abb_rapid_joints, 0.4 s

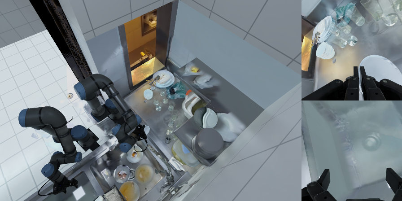R joints -132 -93 -147 -5 103 -12, 263 -515 428, 45 -10 -89, -44 -89 -12, 88. L joints -98 -92 -115 -91 141 -78, 378 206 587, -18 81 -56, 75 -25 -61, 5. Camera 755 -151 1900, -33 39 -86, 75 66 1
T_ROB_R: MoveAbsJ [-131.6,-93.1,-147.1,-5.1,103.0,-11.5], vmax, fine, tool0;
T_ROB_R: g_MoveTo 87.6;
T_ROB_L: MoveAbsJ [-98.2,-91.8,-115.4,-90.6,141.2,-77.7], vmax, fine, tool0;
T_ROB_L: g_MoveTo 4.8;

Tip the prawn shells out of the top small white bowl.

T_ROB_L: MoveAbsJ [-96.8,-81.6,-121.4,-91.0,150.6,-87.7], vmax, fine, tool0;
T_ROB_L: g_MoveTo 0.0;
